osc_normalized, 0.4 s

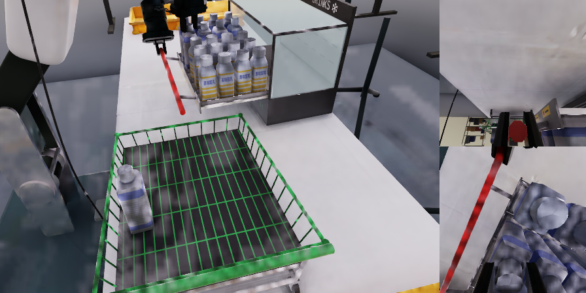R 304 60 258, -7 12 -99, 88 48 0, 35. L 204 201 130, 3 -57 -82, 100 6 0, 15. Camera 195 -957 575, 15 76 -63, 98 -21 -3

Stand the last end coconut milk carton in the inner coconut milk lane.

[0.007, -0.077, 0.264, 0.003, -0.002, 0.005, -0.73, 0.000, 0.000, 0.000, 0.000, 0.000, 0.000, 1.00]
